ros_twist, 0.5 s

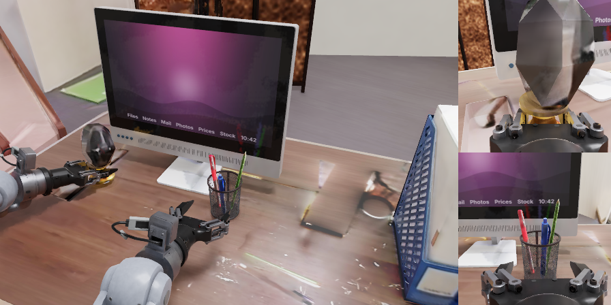R 516 -160 88, 94 25 -24, 26 -97 0, 89. L 521 216 33, 95 -12 -27, -12 -99 0, 44. Camera 53 -554 637, 67 50 -55, 59 -80 0

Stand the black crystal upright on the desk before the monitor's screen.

right_twist: {linear: {x: 0.000, y: 0.000, z: 0.000}, angular: {x: 0.00, y: 0.00, z: 0.00}}
right_gripper: {position: 0.090}
left_twist: {linear: {x: 0.040, y: -0.078, z: -0.006}, angular: {x: 0.00, y: -0.01, z: -0.19}}
left_gripper: {position: 0.000}
